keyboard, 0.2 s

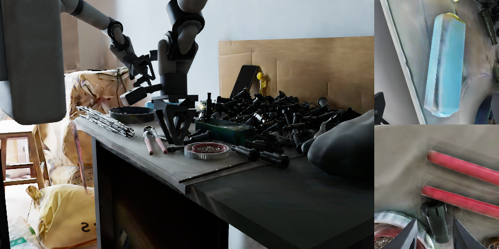R -25 184 737, 3 99 -16, -44 16 88, 30. L -127 122 1300, 64 67 -38, 15 -59 -79, 89. Camera 210, 0 20 98, 100 0 0

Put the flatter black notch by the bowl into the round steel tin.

R> a3 f2 s1
